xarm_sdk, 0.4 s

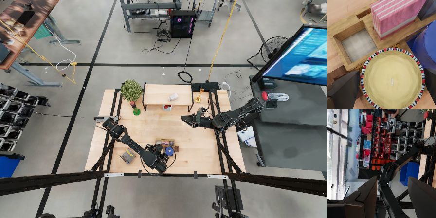R -59 -93 386, 24 97 -10, 11 -12 -99, 30. L -199 44 59, 42 -27 -87, -52 -85 1, 61. Camera -302 11 1037, 42 1 -91, 1 -100 0
right.set_servo_cartesian([-58.9, -93.1, 386.1, -95.5, -7.6, -13.2])
right.set_gripper_position(316)
left.set_servo_cartesian([-198.9, 44.3, 59.4, 179.5, -29.7, -31.4])
left.set_gripper_position(653)

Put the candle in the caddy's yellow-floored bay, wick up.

right.set_servo_cartesian([-58.9, -93.1, 386.1, -95.6, -7.6, -13.2])
right.set_gripper_position(302)
left.set_servo_cartesian([-199.1, 43.9, 50.9, 180.0, -29.7, -31.5])
left.set_gripper_position(546)
